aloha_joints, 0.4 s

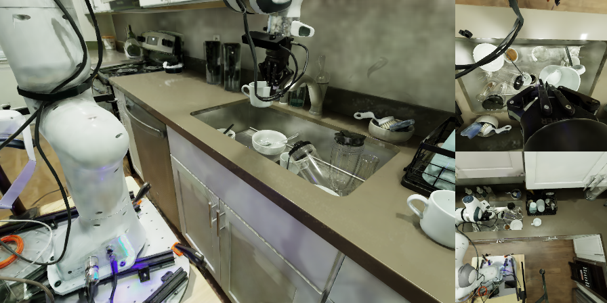R joints 9 -2 -12 -114 5 113 -3, 553 -4 153, 1 8 -100, 0 100 8, 7. Camera -20 -489 354, 54 68 -50, 78 -62 0
[0.165, -0.035, -0.206, -1.988, 0.081, 1.974, -0.049, 0.08]

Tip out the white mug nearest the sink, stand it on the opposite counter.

[0.175, -0.031, -0.218, -1.972, 0.081, 1.950, -0.042, 0.00]
